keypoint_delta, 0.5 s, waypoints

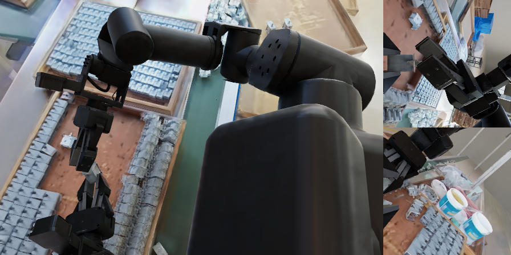R -240 572 179, -27 35 -90, -64 63 44, 36. L -214 606 142, -13 30 94, 95 -22 20, 21. Camera 830, 0 91 42, 100 0 0

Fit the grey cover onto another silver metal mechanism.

R480516512551479495523472473 L458517487543482496584480514
